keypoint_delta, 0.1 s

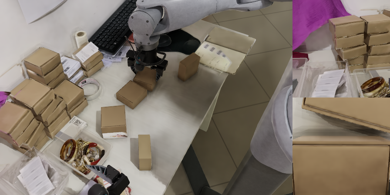R 3 736 682, -1 100 0, -92 0 39, 73. L -148 575 226, -73 30 61, 64 0 77, 83. Camera 762, 0 78 62, 100 0 0

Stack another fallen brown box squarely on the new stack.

R502485500494499504509500497
